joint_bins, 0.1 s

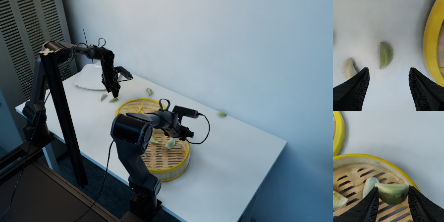R joints 10 73 -32 -1 19 -1, 288 -239 114, 54 10 -83, 21 -98 1, 38. L joints -7 115 -81 -3 56 10, 395 237 62, 6 -1 -100, -27 -96 -1, 53. Camera -473 -721 978, 63 45 -63, 58 -81 0

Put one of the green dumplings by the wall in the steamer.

137 122 138 129 128 126 86 128 128 128 128 128 128 139
